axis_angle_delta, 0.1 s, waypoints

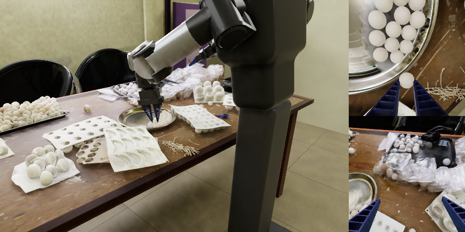R 446 -221 255, 83 11 -54, 14 -99 0, 103. L 373 147 59, -19 -8 -98, -88 -43 21, 24. Camera -464 896 543, 64 -67 -38, -72 -69 0

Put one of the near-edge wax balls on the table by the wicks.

left position: -6.3 -1.6 0.5; rotation: -0.12 -0.10 0.99 4.0; gripper: 1.7
